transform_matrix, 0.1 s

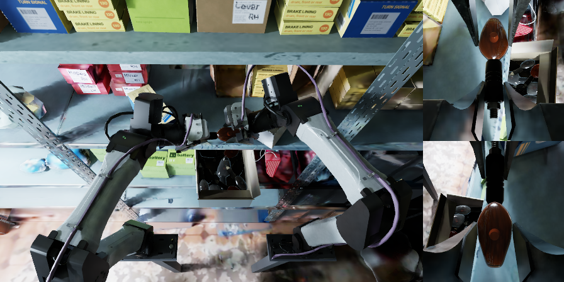R 277 -12 74, 3 87 -50, 93 16 33, 45. L 262 60 79, 29 -87 -39, -92 -14 -37, 23. Camera -119 41 679, 52 -1 -85, 0 -100 1
right matrix: -0.368 0.929 0.033 0.277 0.473 0.157 0.867 -0.012 0.800 0.335 -0.497 0.074; gripper: 0.045
left matrix: -0.267 -0.918 0.293 0.262 -0.470 -0.141 -0.872 0.060 0.841 -0.370 -0.393 0.079; gripper: 0.023

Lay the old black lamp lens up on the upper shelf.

right matrix: -0.373 0.927 0.025 0.275 0.458 0.160 0.874 -0.010 0.807 0.338 -0.485 0.076; gripper: 0.020
left matrix: -0.244 -0.923 0.297 0.263 -0.485 -0.149 -0.862 0.061 0.840 -0.354 -0.411 0.076; gripper: 0.000
